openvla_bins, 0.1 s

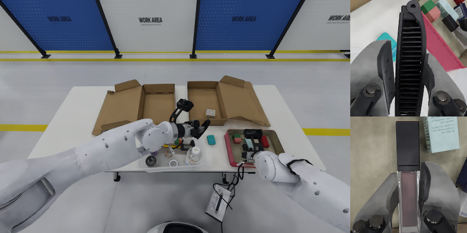R 353 178 657, 13 7 99, 99 2 -13, 17. L 111 47 592, 81 -7 58, 58 25 -78, 24. Camera 682, -1 -58 -82

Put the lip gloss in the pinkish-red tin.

128 129 130 128 128 128 24 128 128 128 128 128 128 40
